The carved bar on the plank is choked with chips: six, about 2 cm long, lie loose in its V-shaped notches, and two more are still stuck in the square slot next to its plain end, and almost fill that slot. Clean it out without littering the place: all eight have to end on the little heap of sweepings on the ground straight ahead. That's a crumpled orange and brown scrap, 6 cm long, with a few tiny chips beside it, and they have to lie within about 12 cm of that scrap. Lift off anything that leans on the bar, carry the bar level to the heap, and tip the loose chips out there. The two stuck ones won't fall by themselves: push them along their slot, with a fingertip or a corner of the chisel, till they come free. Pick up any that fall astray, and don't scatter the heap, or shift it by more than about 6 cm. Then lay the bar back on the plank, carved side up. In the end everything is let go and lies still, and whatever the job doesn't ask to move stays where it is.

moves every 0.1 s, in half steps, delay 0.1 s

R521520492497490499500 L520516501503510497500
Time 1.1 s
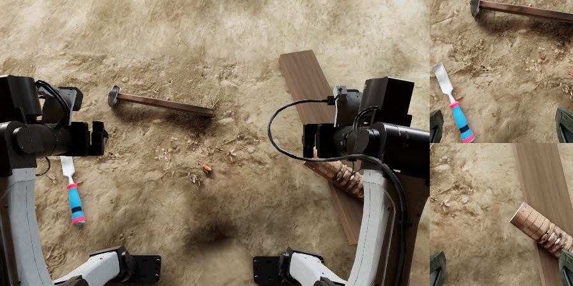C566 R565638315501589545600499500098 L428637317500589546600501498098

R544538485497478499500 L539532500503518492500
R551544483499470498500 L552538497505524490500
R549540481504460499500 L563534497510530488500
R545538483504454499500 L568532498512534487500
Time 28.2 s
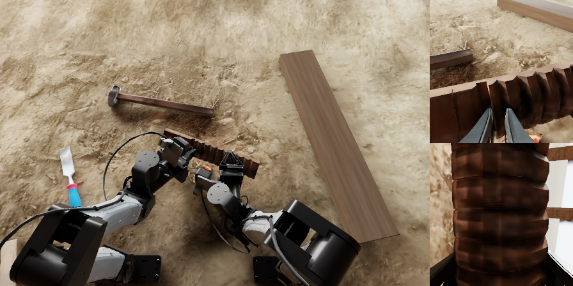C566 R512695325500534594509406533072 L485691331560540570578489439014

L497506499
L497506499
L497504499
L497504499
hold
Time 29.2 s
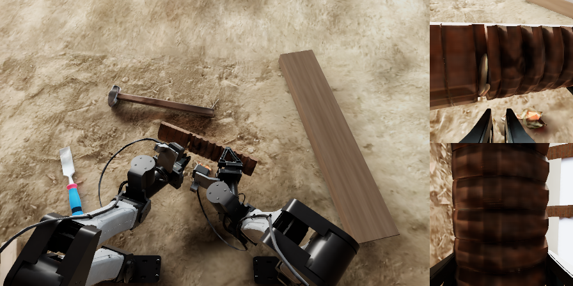C566 R509690327498527596519406527072 L479695327557545569581486442014

R502534495513518461490 L473488523521526494500
R507532495514522454490 L488484513520528497500
R512528498514526452490 L500474511521526498500
R530466510504520454490 L511462513523522500500
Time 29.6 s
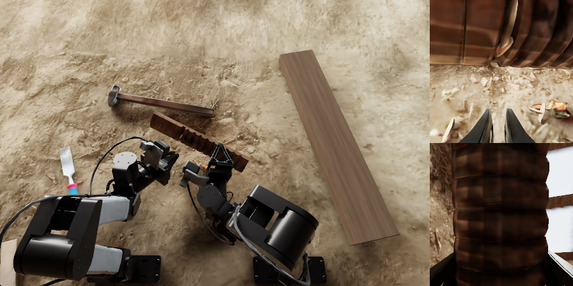C566 R504688330505512599521403511072 L471699330560543567578484440014

R547406523494514455490 L515458516523518500500
R533470496494506468490 L515456518523514500500
R508556476504504488490 L512454521522510500500
R511556485490500474490 L510456522521508498500
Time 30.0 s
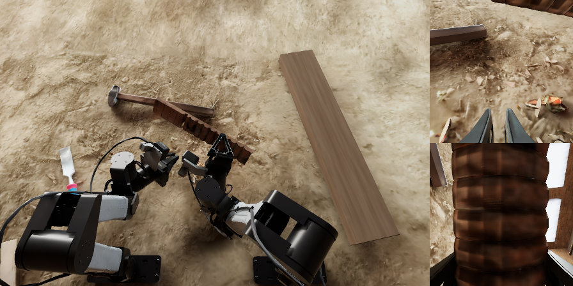C566 R506676333514505599518402502072 L471699329564542565575484436014

R530496501474498454490 L510458522521508498500
R526498490490500474490 L508460521519508499500
R506558472505500496490 L505474513511506500500
R502620465490500478490 L503482507507502502500
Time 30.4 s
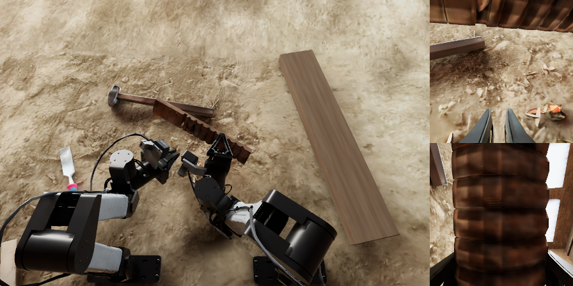C566 R505676333514504599517402502072 L472696331566538565573488433014

R512630465472498455490 L501488504
R525558475483500468490 L499492503
R527530481491502476490 L499496503
R525532482488502475490
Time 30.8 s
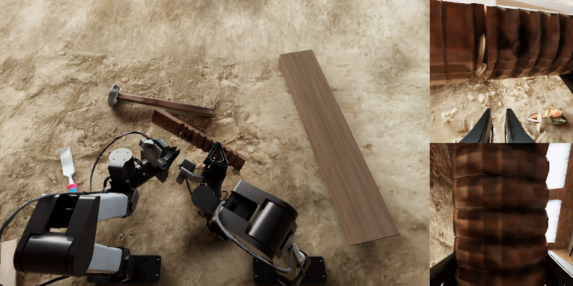C566 R503687331513507599514401505072 L472694331566536565573490432014

R525536482487502473490
R521532483489500476490
R513520489494500483490
R506514493496498489490
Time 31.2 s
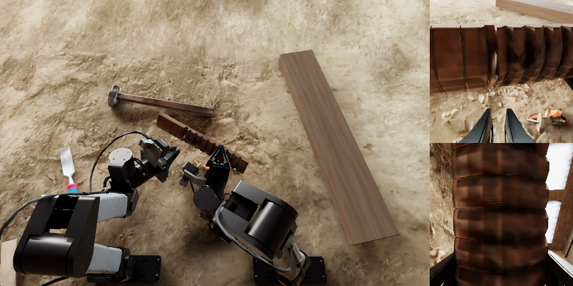C566 R506690329515509598507401508072 L472694332566536565573490432014

R503510497497500493490
R501506497
hold
hold
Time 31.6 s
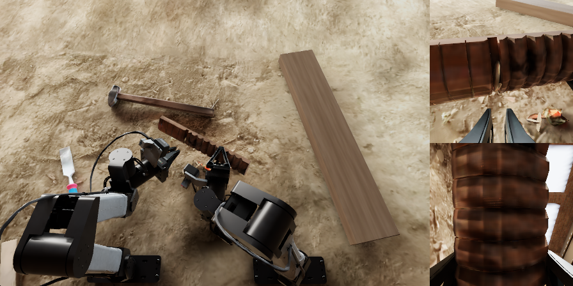C566 R506691328515510598502401510072 L472694332566536565573490432014

hold
hold
R507504497493496505490 L511486496497498497500
R514506492488492507490 L524474491496496495500
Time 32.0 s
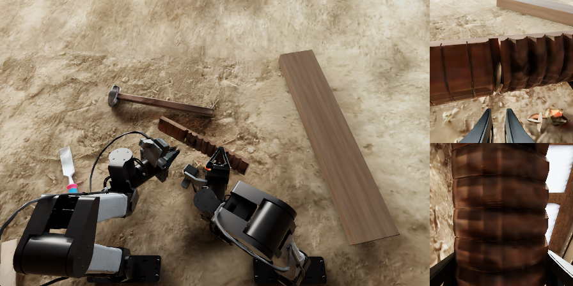C566 R507692328515511598501401511072 L472694332566537566573490432014

R521498488485488516490 L536458493495494493500
R514476492488484530490 L539456496493492492500
R506476500492488529490 L524470501493490494500
R507480502492490529490 L524476508493488494500
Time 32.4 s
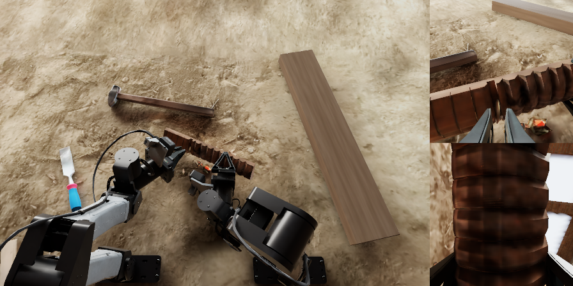C566 R511696325510523597498403523072 L478688330566537566573489433014

R508486499489488528490 L527488504490486497500
R512486498490490525490 L526490505490488497500
R505482502494492524490 L520490512492488497500
R499482503495492521490 L516494515495488498500
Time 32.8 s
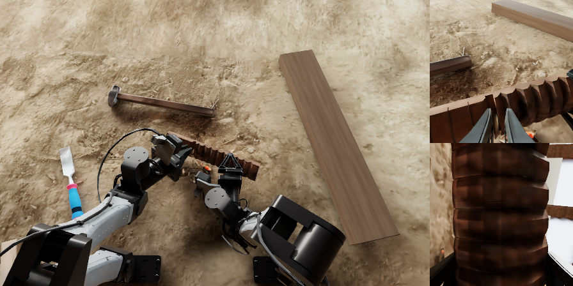C566 R513696323504531595502405531072 L482685330564539567575486436014

R501484504496494519490 L518498513495492498500
R501482504500496517490 L512504508495494498500
R500482506502498516490 L508508510495494498500
R500482506503500514490 L509512512497496497500
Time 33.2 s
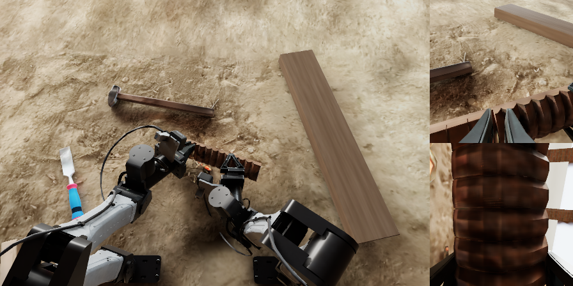C566 R514697323500534594505406534072 L485683331562538569577486438014

R498482507502500512490 L511512511
R501480508504500511490 L511510513
R501480508504502511490 L513508512499500496500
R498482507504502511490 L511506511
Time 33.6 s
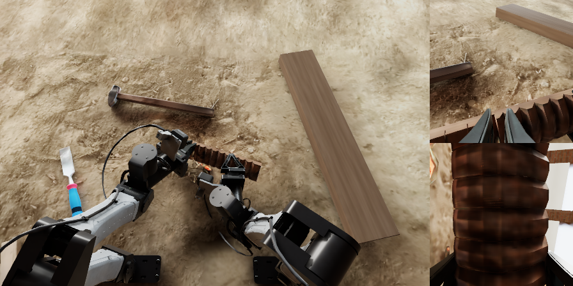C566 R514696323499535594506406535072 L486683333562537569578486438014

R497488503503500507490 L508510505
R499494503 L507510502
R499496503 L507510502
L507508502
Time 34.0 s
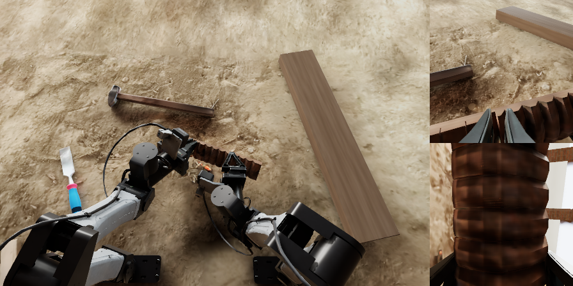C566 R514694324499533594510406533072 L486683334562537570577487438014

L507510502
L504508500
L503504501
hold
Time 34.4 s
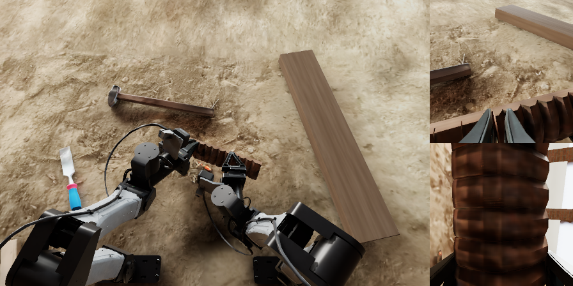C566 R514694324498533594510406533072 L487684334562537569577485438014

hold
hold
hold
L501506497
L502514495
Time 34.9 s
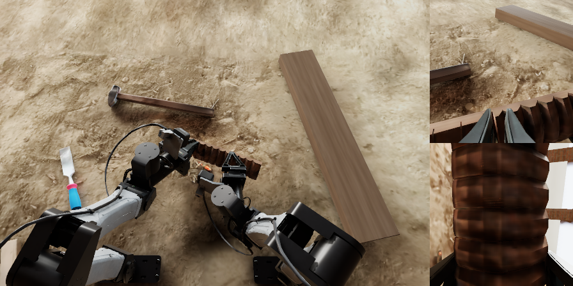C566 R513694324498533594510406533072 L487684334562537569577485439014

L501522491
L499532487496502501500
L496538484494502502500
L492544479491502504500
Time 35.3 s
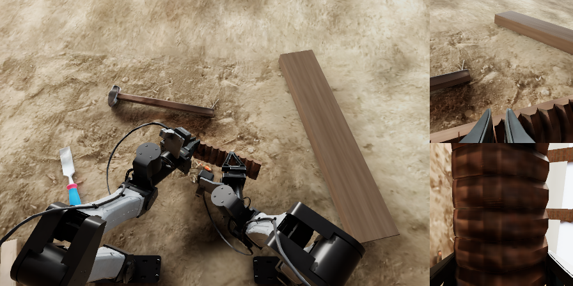C566 R513694324498533594510406533072 L488684335563533570577486438014

L491546476491500504500
L491544476493500503500
L491544476491500504500
L490546474489502504500
